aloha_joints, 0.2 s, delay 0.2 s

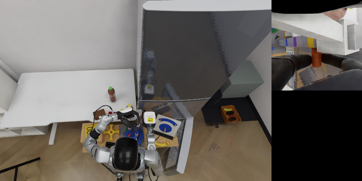R joints 18 -18 18 -41 -80 18 15, 340 -102 171, 59 33 -74, 77 3 63, 15, tips -19 105 185, -18 134 192, -18 100 111, -38 101 107, -57 105 101. L joints -23 41 -15 -29 -13 24 -44, 242 -54 257, -48 -81 -33, 86 -52 4, 27, tips 10 99 191, 12 142 194, 12 102 112, 31 108 109, 50 113 101. Camera -126 -32 1278, 53 0 -85, 4 -100 2
[-0.400, 0.707, -0.253, -0.512, -0.231, 0.420, -0.762, 0.26, 0.010, 0.099, 0.191, 0.012, 0.142, 0.194, 0.012, 0.102, 0.112, 0.031, 0.108, 0.109, 0.050, 0.113, 0.101, 0.321, -0.320, 0.313, -0.718, -1.405, 0.310, 0.256, 0.15, -0.019, 0.105, 0.185, -0.018, 0.134, 0.192, -0.018, 0.100, 0.111, -0.038, 0.101, 0.107, -0.057, 0.105, 0.101]

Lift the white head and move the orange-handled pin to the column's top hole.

[-0.364, 0.698, -0.273, -0.487, -0.200, 0.358, -0.754, 0.00, 0.010, 0.098, 0.191, 0.012, 0.142, 0.194, 0.012, 0.102, 0.112, 0.031, 0.108, 0.109, 0.050, 0.113, 0.101, 0.321, -0.320, 0.313, -0.717, -1.405, 0.310, 0.256, 0.00, -0.019, 0.105, 0.185, -0.018, 0.134, 0.192, -0.018, 0.100, 0.111, -0.038, 0.101, 0.107, -0.057, 0.105, 0.101]
